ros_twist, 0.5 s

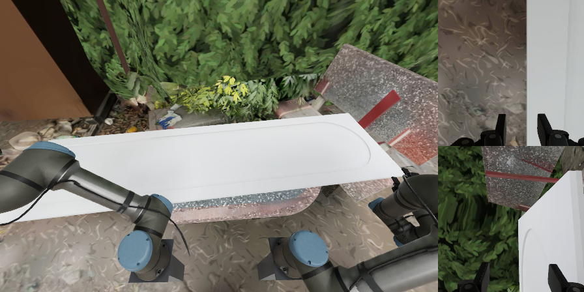R 302 -853 184, 97 -20 -10, -9 2 -100, 63. L 312 1070 191, 0 0 -100, 10 -99 0, 35. Camera -129 8 911, 65 0 -76, -1 -100 -1

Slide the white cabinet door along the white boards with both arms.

right_twist: {linear: {x: -0.005, y: -0.038, z: -0.138}, angular: {x: -0.01, y: -0.02, z: 0.01}}
right_gripper: {position: 0.063}
left_twist: {linear: {x: -0.004, y: 0.038, z: -0.093}, angular: {x: 0.00, y: 0.00, z: 0.00}}
left_gripper: {position: 0.036}
